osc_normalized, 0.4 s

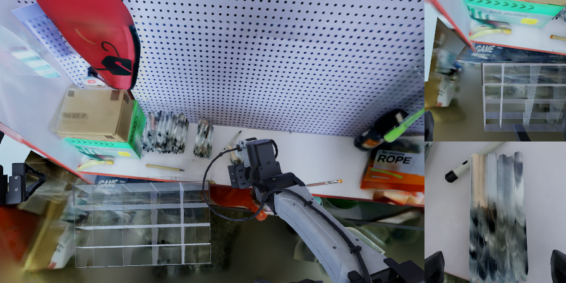R 357 -151 67, 53 10 -84, 19 -98 0, 86. L 266 358 297, 45 -1 -89, 0 -100 1, 98. Camera 108 -30 706, 48 -2 -88, -5 -100 0

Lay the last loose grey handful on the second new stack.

[0.149, 0.025, -0.234, 0.000, -0.002, -0.026, -0.75, 0.000, 0.000, 0.000, 0.000, 0.000, 0.000, -1.00]
